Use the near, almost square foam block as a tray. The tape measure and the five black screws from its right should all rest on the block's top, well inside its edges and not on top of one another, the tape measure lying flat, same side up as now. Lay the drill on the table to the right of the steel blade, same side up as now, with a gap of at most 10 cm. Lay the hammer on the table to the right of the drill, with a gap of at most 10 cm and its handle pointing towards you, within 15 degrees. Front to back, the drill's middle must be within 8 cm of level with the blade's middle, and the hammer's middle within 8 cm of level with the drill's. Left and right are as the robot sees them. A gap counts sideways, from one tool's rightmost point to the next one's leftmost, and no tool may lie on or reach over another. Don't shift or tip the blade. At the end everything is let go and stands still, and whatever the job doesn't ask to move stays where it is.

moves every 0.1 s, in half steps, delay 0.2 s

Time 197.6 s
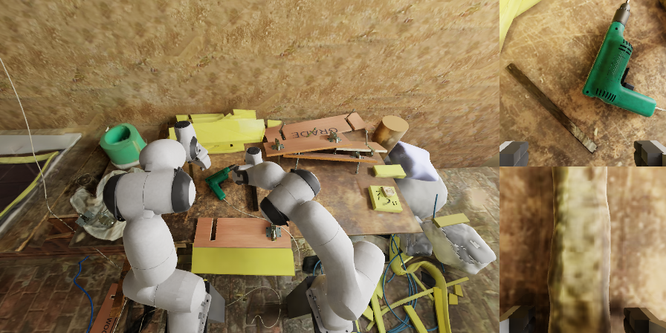C552 R503770429499600500600501506065e533653336 L425722424500600499586500449076e435616318

R502426499
R502402499
R505390496
R507388491
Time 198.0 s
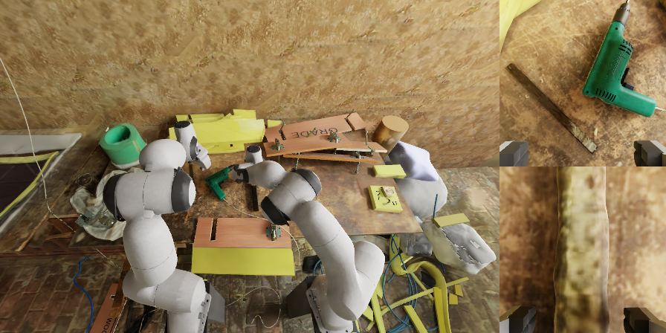C552 R503765430498600499600502506065e534650335 L425722424500600499586500449076e435616318

R509392486502498493500
R509396486502500493500
R511400485501500491500
R512400487501502491500
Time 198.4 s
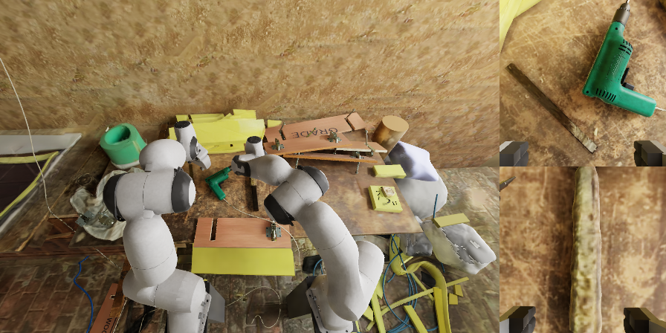C552 R502749431496600499600504507065e537642331 L425722424500600499586500449076e435616318

R510428487502502493500
R511456489502502493500
R513480489502502493500
R513492489503502490500
